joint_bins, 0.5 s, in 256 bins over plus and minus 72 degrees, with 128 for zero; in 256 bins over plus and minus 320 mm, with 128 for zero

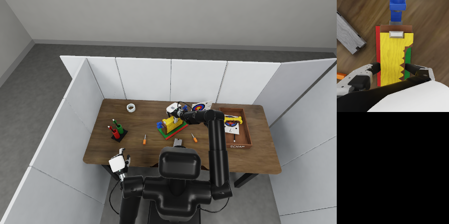R joints -108 -15 133 7 50 12 -18, 521 20 142, -8 10 -99, 79 61 0, 43, tips -6 109 185, -5 171 180, -14 122 115, -33 124 111, -52 127 109. L joints 47 9 -3 -39 55 17 22, 263 321 131, 85 -16 -50, 51 44 74, 41, tips 10 111 182, 8 171 178, 17 124 115, 36 124 110, 55 128 108. Camera -186 30 1253, 57 1 -82, 1 -100 -1

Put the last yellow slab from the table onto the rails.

130 129 128 129 128 129 127 0 128 128 128 128 128 128 128 128 128 128 128 128 128 128 128 128 128 128 128 128 128 128 112 128 128 128 128 128 128 128 128 128 128 128 128 128 128 128
